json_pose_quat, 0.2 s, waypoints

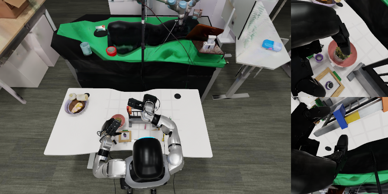R 393 -12 249, 2 26 -97, 100 -8 0, 51, tips -10 56 129, -3 118 127, -44 50 62. L 312 168 131, 16 -73 -66, -98 -19 -3, 78, tips -19 -40 126, -21 -131 126, -52 -47 58. Camera -146 11 1138, 57 -3 -82, -7 -100 -1
{"right": {"position": [0.393, -0.012, 0.249], "rotation": [0.088, -0.729, -0.672, -0.097], "gripper": 0.051, "thumb": [-0.010, 0.056, 0.129], "index": [-0.003, 0.118, 0.127], "middle": [-0.044, 0.050, 0.062]}, "left": {"position": [0.312, 0.168, 0.131], "rotation": [0.250, 0.699, -0.586, 0.325], "gripper": 0.078, "thumb": [-0.019, -0.040, 0.126], "index": [-0.021, -0.131, 0.126], "middle": [-0.052, -0.047, 0.058]}}

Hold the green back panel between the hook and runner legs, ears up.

{"right": {"position": [0.393, -0.013, 0.249], "rotation": [0.088, -0.729, -0.672, -0.096], "gripper": 0.058, "thumb": [-0.009, 0.057, 0.129], "index": [-0.002, 0.117, 0.127]}, "left": {"position": [0.312, 0.203, 0.116], "rotation": [0.214, 0.719, -0.599, 0.281], "gripper": 0.084}}
